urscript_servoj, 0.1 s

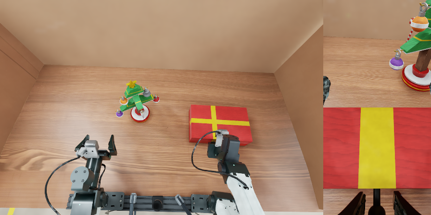R joints -4 60 23 -18 0 -3, 259 -271 63, 58 -3 -81, -5 -100 0, 30. L joints 2 2 0 -4 2 -3, 243 254 184, 99 2 -10, 2 -100 2, 94. Camera 54 -19 862, 45 2 -89, 3 -100 -1
servoj([-0.0660, 1.0389, 0.3998, -0.3072, 0.0021, -0.0502]) # right
rq_move(174) # right
servoj([0.0334, 0.0375, 0.0066, -0.0784, 0.0328, -0.0441]) # left
rq_move(1) # left

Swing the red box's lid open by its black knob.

servoj([-0.0635, 1.0365, 0.3619, -0.2941, -0.0067, -0.0510]) # right
rq_move(175) # right
